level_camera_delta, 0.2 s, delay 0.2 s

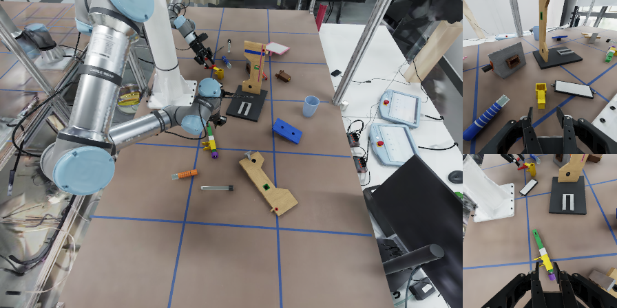R -91 834 756, -5 95 31, 98 11 -17, 35. L -135 935 1371, 58 71 -41, -57 0 -82, 55. Camera 1008, 0 82 58, 100 0 0

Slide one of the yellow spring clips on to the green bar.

R490583517495456487499 L504518503482499475499
